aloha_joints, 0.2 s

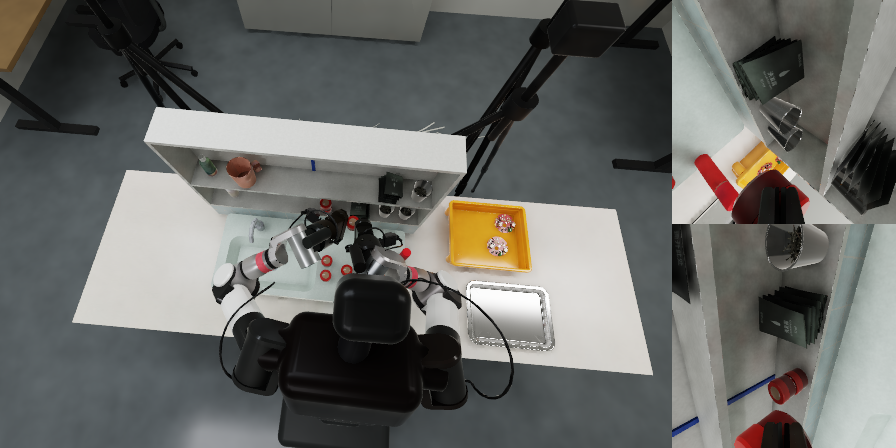R joints -66 -26 38 -128 -11 108 59, 404 -24 325, 70 11 -71, -70 -7 -71, 0. L joints -55 48 -25 -127 43 74 -44, 424 43 328, 65 -35 -68, 68 -13 72, 0. Camera 66 49 1331, 32 2 -95, 8 -100 1
[-0.958, 0.839, -0.444, -2.211, 0.745, 1.288, -0.763, 0.00, -1.146, -0.445, 0.665, -2.240, -0.197, 1.885, 1.030, 0.00]

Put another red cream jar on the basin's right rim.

[-0.772, 0.747, -0.561, -2.364, 0.425, 1.326, -0.911, 0.00, -0.960, -0.545, 0.783, -2.376, -0.129, 1.737, 1.030, 0.00]
